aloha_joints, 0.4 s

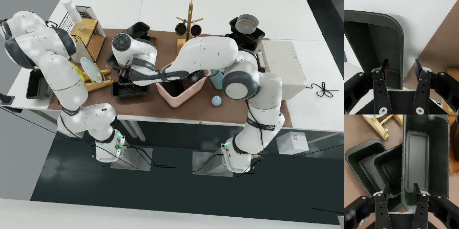R joints 46 28 27 -84 -37 125 13, 331 285 211, 36 23 -91, 91 -29 28, 47. L joints 17 24 24 -101 14 113 17, 380 885 89, -41 16 -90, 28 -91 -29, 49. Camera -272 -10 951, 41 3 -91, 8 -100 1
[0.296, 0.417, 0.412, -1.766, 0.247, 1.968, 0.294, 0.56, 0.802, 0.482, 0.471, -1.473, -0.637, 2.186, 0.226, 0.54]

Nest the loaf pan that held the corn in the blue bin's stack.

[0.296, 0.417, 0.412, -1.766, 0.247, 1.968, 0.294, 0.56, 0.825, 0.516, 0.456, -1.430, -0.663, 2.178, 0.250, 0.54]
